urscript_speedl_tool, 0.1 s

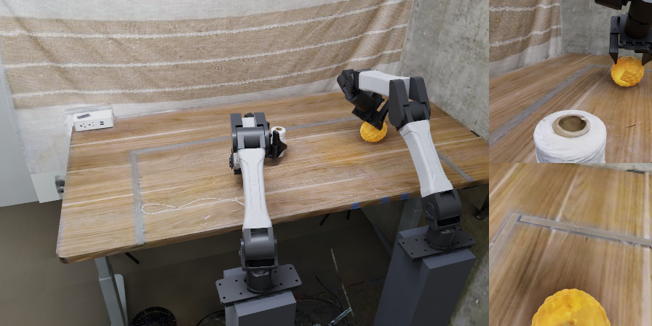R 461 765 1362, 68 61 40, 51 1 -86, 64. L 119 796 1272, 74 0 67, 67 1 -74, 47. Camera 832, 0 57 82, 100 0 0

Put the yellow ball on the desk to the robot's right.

speedl(in_tool([0.000, 0.000, 0.000, 0.00, 0.04, 0.00]), a=5) # right
rq_move(74) # right
speedl(in_tool([0.000, 0.000, 0.000, 0.00, 0.00, 0.00]), a=5) # left
rq_move(116) # left
